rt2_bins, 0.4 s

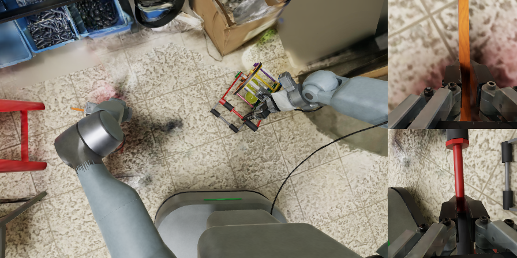R 374 -82 250, -27 57 -78, 61 -52 -59, 10. L 420 565 33, 8 49 -87, 99 -17 0, 10. Camera 293 200 1105, 5 -9 -100, -1 -100 9

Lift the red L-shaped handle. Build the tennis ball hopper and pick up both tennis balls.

0 128 128 128 128 128 128 255 124 82 185 89 125 130 255
